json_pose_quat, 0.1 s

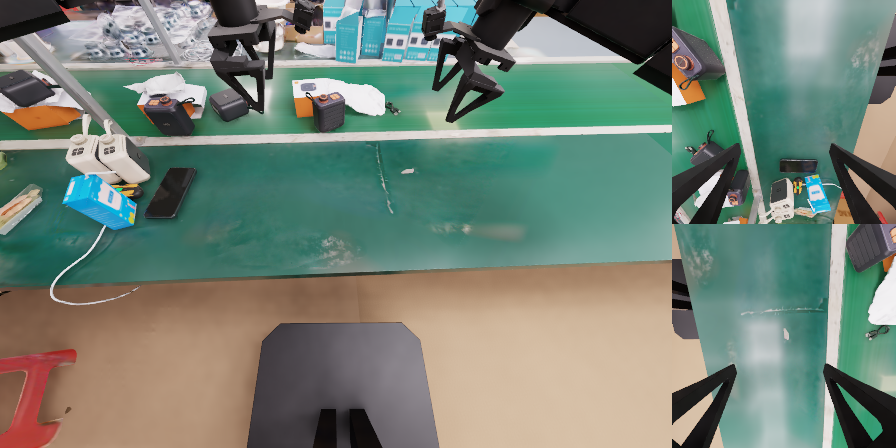R 615 -181 200, -1 24 -97, 100 -1 -1, 99. L 617 151 220, -1 -7 -100, -100 0 1, 99. Base. Camera 220 25 425, 50 -1 -87, -1 -100 0
{"right": {"position": [0.615, -0.181, 0.200], "rotation": [0.090, -0.704, -0.699, -0.084], "gripper": 0.099}, "left": {"position": [0.617, 0.151, 0.220], "rotation": [0.027, 0.708, -0.706, 0.023], "gripper": 0.099}, "base": [0.000, 0.000, 0.000]}

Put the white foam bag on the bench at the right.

{"base": [0.010, 0.001, 0.000]}
